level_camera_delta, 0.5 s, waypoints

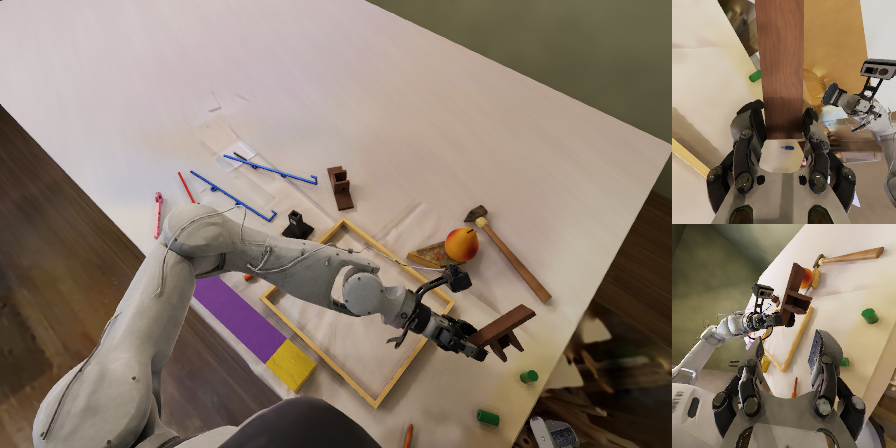R 332 663 17, -15 17 97, 65 76 -3, 65. L 266 722 148, 89 27 -38, 0 -81 -58, 48. Camera 868, 0 86 50, 100 0 0

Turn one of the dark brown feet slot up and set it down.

R489534572536486544499 L478490482468508470457
